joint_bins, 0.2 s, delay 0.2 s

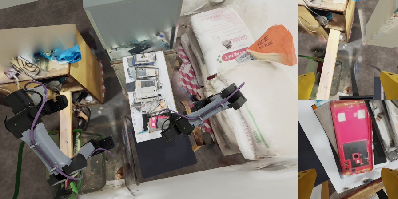R joints 101 97 68 -52 11 39, -32 -69 81, 16 18 -97, 87 -49 5, 93. L joints 12 77 96 -83 6 11, 273 438 302, 45 -1 -89, -2 -100 0, 93. Camera -12 50 1029, 18 -7 -98, -36 -93 0

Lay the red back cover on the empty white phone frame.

129 122 121 131 130 128 255 128 128 128 128 128 128 255
